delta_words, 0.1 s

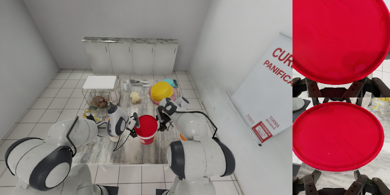R 114 906 543, -50 86 -6, -21 -5 98, 80. L -53 926 501, 39 92 6, 23 -3 -97, 80. Camera 1129, 3 72 70, 100 -3 0

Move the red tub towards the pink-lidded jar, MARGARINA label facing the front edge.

R left 16 down 9 away 37 tipnear 3 ccw 16 tipright 4 close 1 L right 43 up 22 away 22 tipaway 2 ccw 16 tipright 2 open 1
